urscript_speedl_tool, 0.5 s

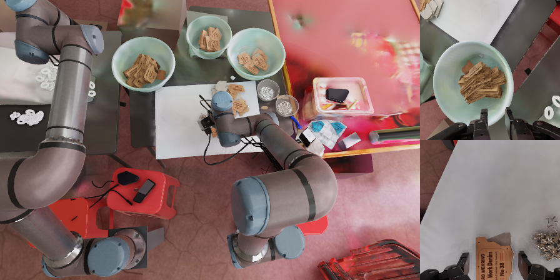R 70 1078 388, 0 100 0, -49 0 87, 66. L -411 797 613, 23 95 22, -72 32 -61, 25. Camera 1108, 4 95 30, 100 -4 0

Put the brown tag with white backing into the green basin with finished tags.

speedl(in_tool([0.001, 0.000, 0.004, 0.00, 0.00, 0.00]), a=5) # right
rq_move(63) # right
speedl(in_tool([0.000, 0.000, 0.000, 0.00, 0.00, 0.00]), a=5) # left
rq_move(183) # left
